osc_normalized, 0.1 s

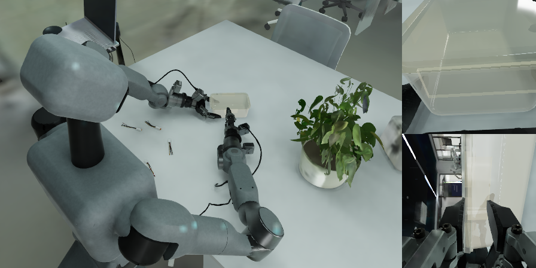R 666 157 57, 66 75 -7, -5 -5 -100, 24. L 688 220 12, 71 -61 -35, -66 -75 0, 96. Camera -144 -518 999, 48 50 -72, 72 -69 0

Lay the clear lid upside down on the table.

[0.000, 0.000, 0.029, 0.000, 0.000, 0.000, 1.00, 0.000, 0.000, 0.000, 0.000, 0.000, 0.000, -0.10]
